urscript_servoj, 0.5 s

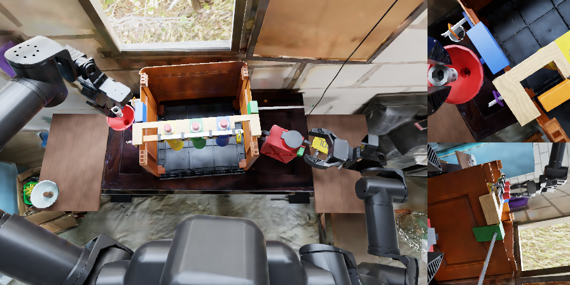R joints 15 -47 -17 -97 -48 9 79, 379 -305 256, 30 95 -6, 93 -31 -19, 94. L joints 38 137 25 -85 34 -15 -73, 477 337 317, -9 0 -100, -86 50 8, 28. Camera 150 -1 1049, 28 1 -96, 0 -100 -1
servoj([0.2599, -0.8272, -0.2901, -1.6948, -0.8393, 0.1493, 1.3796]) # right
rq_move(1) # right
servoj([0.6678, 2.3985, 0.4297, -1.4766, 0.6012, -0.2577, -1.2708]) # left
rq_move(179) # left

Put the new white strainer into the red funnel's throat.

servoj([0.0802, -0.6760, -0.1930, -1.2086, -0.5727, -0.2894, 1.5236]) # right
servoj([0.6689, 2.3977, 0.4352, -1.4762, 0.5997, -0.2563, -1.2730]) # left
rq_move(255) # left
